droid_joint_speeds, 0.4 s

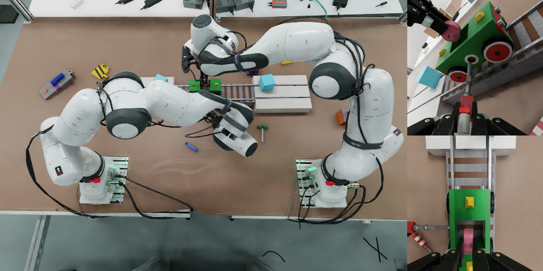R joints 35 36 22 -87 -16 119 -29, 422 33 168, -1 -2 -100, 100 1 -1, 14. L joints -64 45 -20 -96 61 88 -96, 282 29 97, 71 51 -48, 2 -70 -71, 18. Camera -248 14 1157, 36 2 -93, 1 -100 -2

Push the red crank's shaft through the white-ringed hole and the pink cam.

[0.00, 0.07, -0.02, -0.04, -0.03, 0.10, 0.02, 1.00, 0.00, 0.00, 0.00, 0.00, 0.00, 0.00, 0.00, 1.00]
